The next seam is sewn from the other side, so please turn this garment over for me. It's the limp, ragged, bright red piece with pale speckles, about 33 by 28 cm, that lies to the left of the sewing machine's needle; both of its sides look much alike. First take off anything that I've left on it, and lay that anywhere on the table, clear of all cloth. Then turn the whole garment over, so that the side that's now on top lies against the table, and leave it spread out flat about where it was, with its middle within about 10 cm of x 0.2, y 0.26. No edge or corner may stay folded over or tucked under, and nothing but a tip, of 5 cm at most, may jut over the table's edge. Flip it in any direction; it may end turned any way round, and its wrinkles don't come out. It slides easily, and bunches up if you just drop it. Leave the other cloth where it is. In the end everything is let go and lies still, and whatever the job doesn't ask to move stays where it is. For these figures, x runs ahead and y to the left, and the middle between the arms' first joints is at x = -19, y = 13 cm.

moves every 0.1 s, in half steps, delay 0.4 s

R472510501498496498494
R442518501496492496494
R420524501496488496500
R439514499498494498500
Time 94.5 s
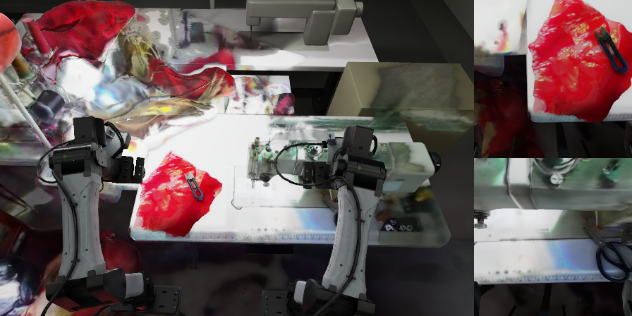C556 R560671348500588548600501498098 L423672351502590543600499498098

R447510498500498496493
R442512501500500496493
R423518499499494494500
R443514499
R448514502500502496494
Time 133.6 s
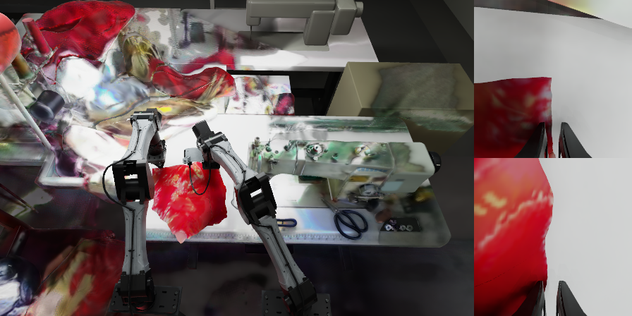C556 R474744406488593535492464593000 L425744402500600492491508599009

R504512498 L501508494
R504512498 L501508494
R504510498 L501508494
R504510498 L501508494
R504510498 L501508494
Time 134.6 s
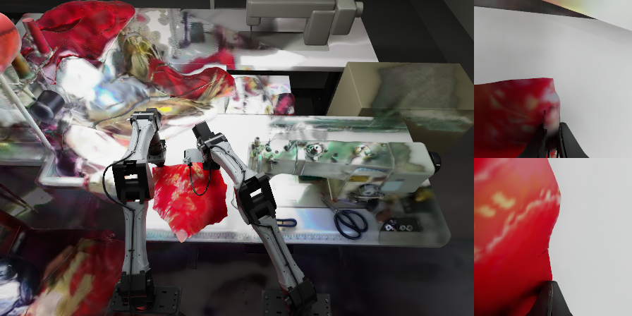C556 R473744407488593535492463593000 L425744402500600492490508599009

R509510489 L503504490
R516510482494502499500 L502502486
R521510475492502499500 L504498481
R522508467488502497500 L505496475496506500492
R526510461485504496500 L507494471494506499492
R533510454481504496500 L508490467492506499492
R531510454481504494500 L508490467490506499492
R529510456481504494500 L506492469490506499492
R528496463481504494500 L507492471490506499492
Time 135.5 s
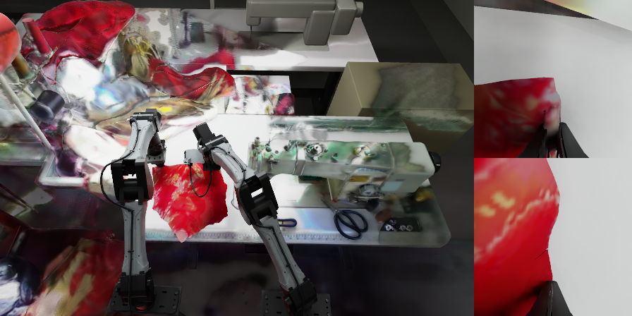C556 R474744407486591538492461592000 L425744402500600494490506599009

R528484465481504494500 L507490471490506501492
R528484465481504494500 L507490471490506499492
R527476469481504494514 L507490471490506501492
R522470477485504496510 L505490471492506501492
R518466482488504497507 L505490473492506501492
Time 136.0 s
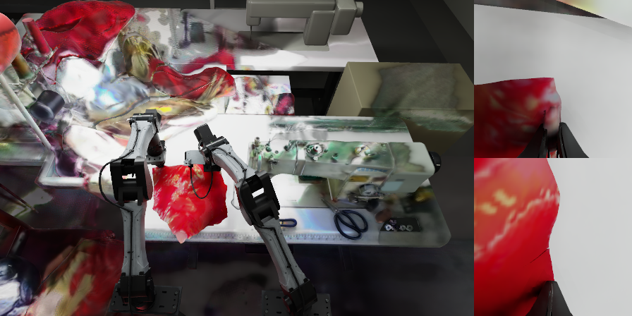C556 R474744405487592537492461592000 L425744401501600494490506599009

R512472484490502497500 L505492475492504501492
R507468493494502501519 L506490479494504501492
R502464500496502500520 L504490479494504501492
R500462502498500502511 L504490481494504501492
R496464500 L504490485
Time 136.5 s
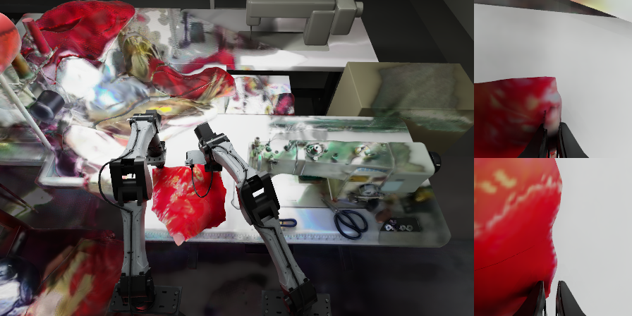C556 R476743403490594532492467594014 L425744400501600493491507599009

R496464498 L504490485
R494460501 L502490486
R492460503505500505500 L501490488
R492458503505500505500 L499492490
R493458505505500505500 L500492496
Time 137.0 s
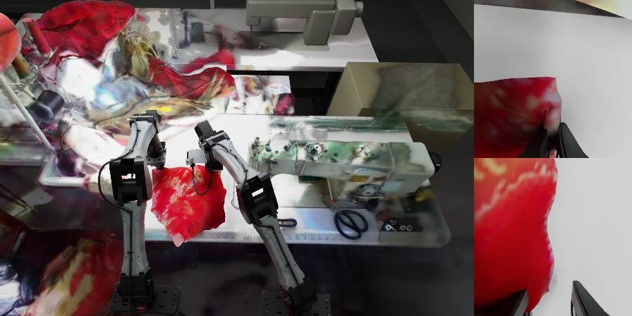C556 R478743403492595529491470595029 L425744399501600492491508599009

R493460507505500505500 L498492500
R493466507505500505500 L499492506
R494480501 L499492510
R496490498 L498494514506500501492
R496490498 L498494514506500501492
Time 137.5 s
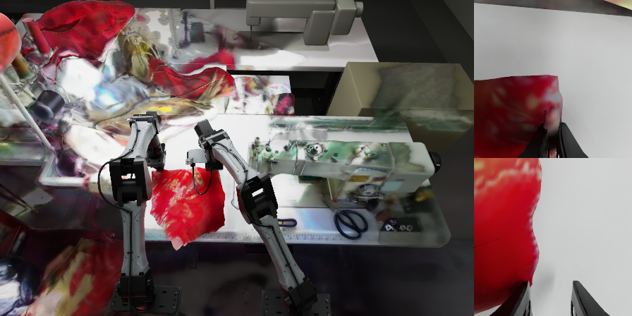C556 R477740403492595530492470595029 L425743396501599488492512599009

R498490498 L498494514506500501492
R498490500 L498494514506500501492
R498490502 L497494512506500501492
R498490502 L499494512506500501492
R498490502 L499494512
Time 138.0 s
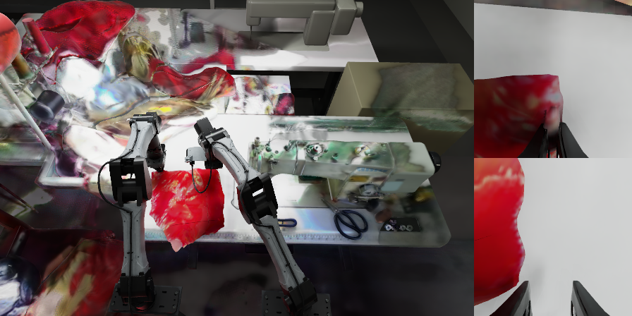C556 R477739403491595530492469595029 L425743396501599487492513599009

R500490502 L499496510
R500490502 L499496508
R500490502 L501498506
R498492500
hold
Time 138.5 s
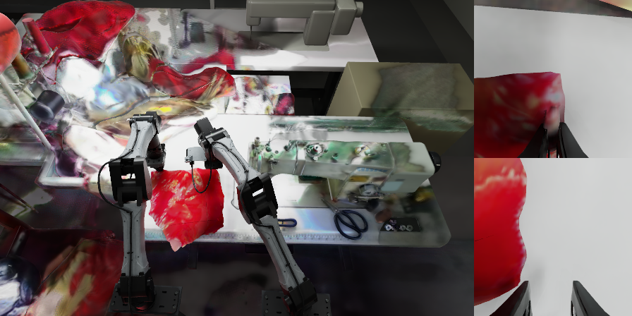C556 R477739403491595530492469595029 L425743397500599489493511599009

hold
hold
hold
R489506491
R478510484498498500500
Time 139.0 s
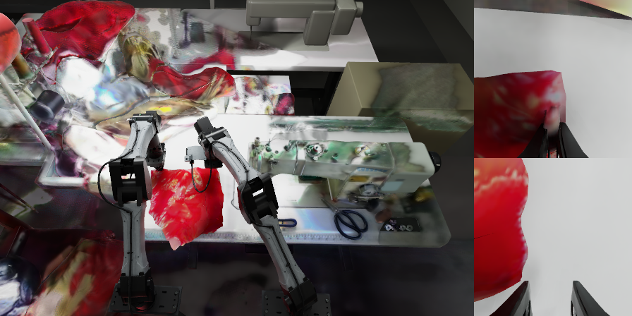C556 R477738403490595531492469595029 L425743397500599490493510599009

R482510486
R482508488
R487516491
R491524493
R493530495498498498500
R493532495
R492522499
R492528497
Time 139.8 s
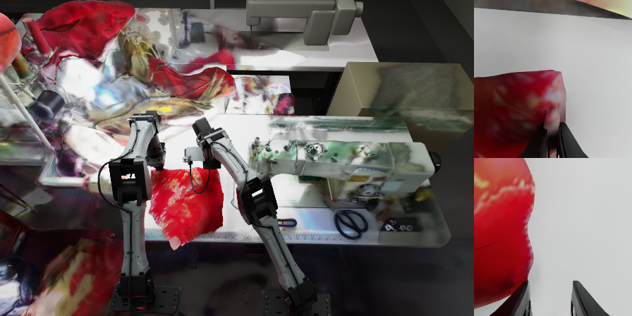C556 R476739402490595530492470595029 L425743397500599490493510599009

R492526497
R492528497498498500500
R493532495
R492530497
R494536497
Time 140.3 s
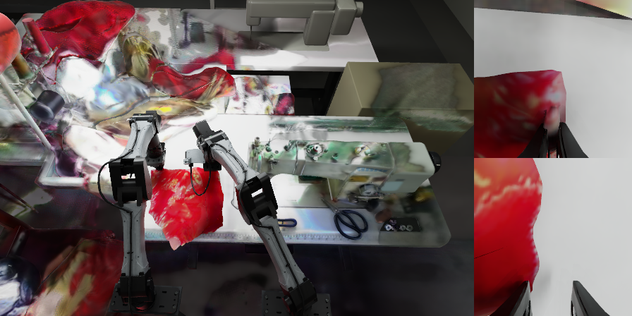C556 R476742402490595530492469595029 L425743398500599490493510599009

R495534495
R495532495
R495530493
R495530493496498496500
R495530493496498496470
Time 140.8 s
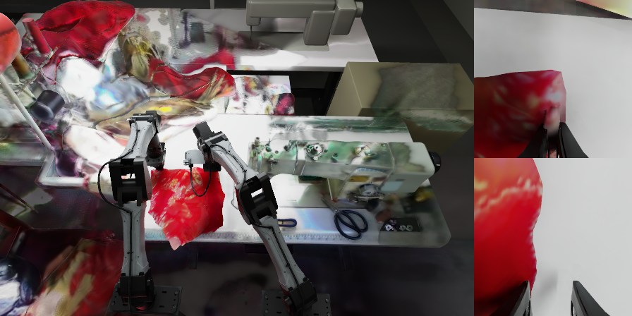C556 R475743402490595530493469595029 L425743398500599490493510599009

R495530493496498496470
R495530493496498496489
R497528494
R499528494
R502522496
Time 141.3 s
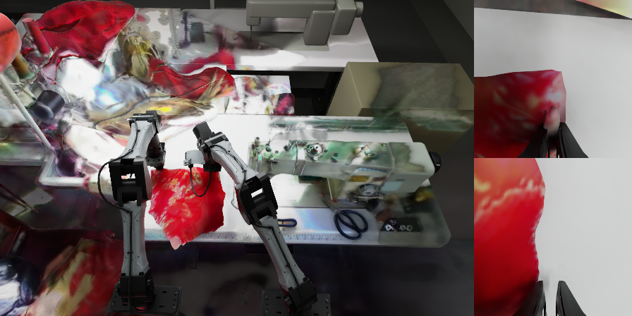C556 R475743402489595530492469595000 L425743398500600490493510599009

R500510498
R502506496
R502506496
R502506496
R502506496
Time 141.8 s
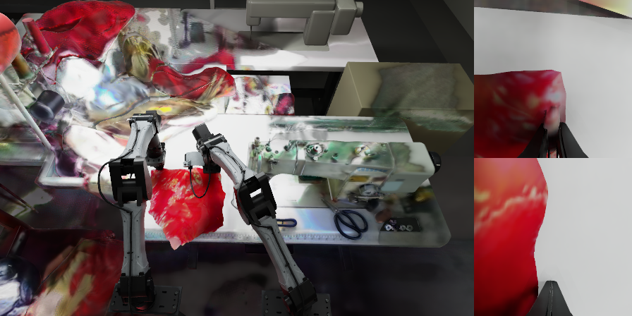C556 R475746402490595529492470595000 L425743398500600490493510599009

R502506496
R502506496
R502506498
R502506498
R502506498
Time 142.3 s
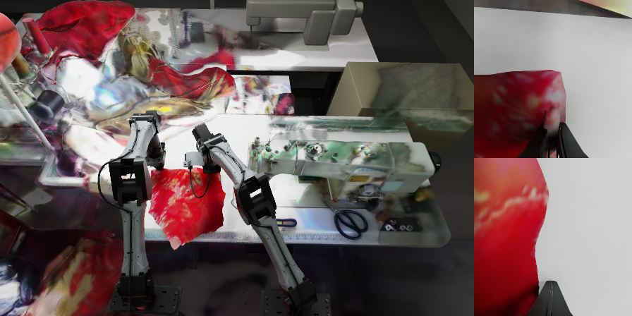C556 R474746402490595529492470595000 L425743398500600490493510599009

R502506498
R502504498
R502506498
R502504498
R502504498
R500504498
R502504498
R500504498
R500504498
R502504498
R502504498
R500484498502500500500
R500464498504500500500
R503460490500500500530
R504456481494500501530
R506458479492500501520
R505466475490500499500 L499502508
R500474484492500503500 L495502513506498501492
R499482490495500505500 L495502513506496501492
R497490492495500505500 L495502513506496501492
R497496492495500505500 L497502512506496501492
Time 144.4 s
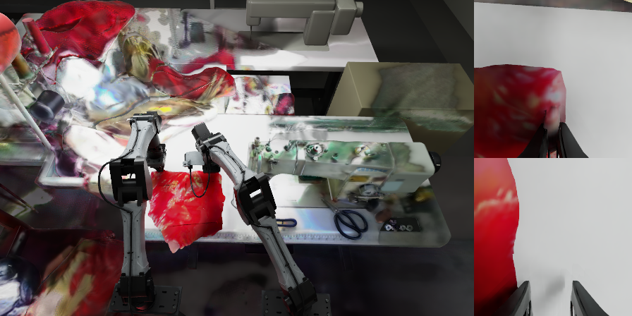C556 R475744401492596528491471595029 L426742395500599487494513599009

R497498492495500505500 L497502512506498499492
R497504490493500505500 L497502510
R497510490493500505500 L497502508
R497512490491500505500 L499500508
R499512488491500505500 L499500506
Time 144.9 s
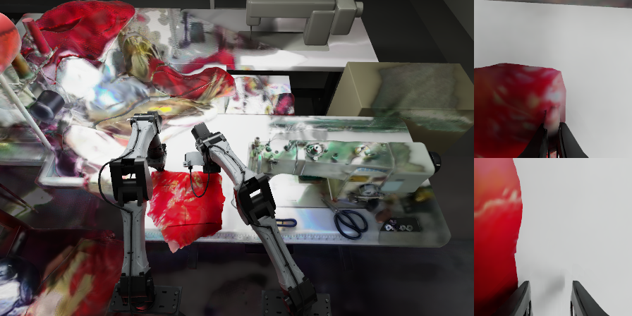C556 R475744401492596528491472596029 L426743396500599487494513599009

R499510488490500503500 L499498506
R498510486490500503500 L498498504
R500510486490500503500
R500510486490500503500
R500510486490500503500
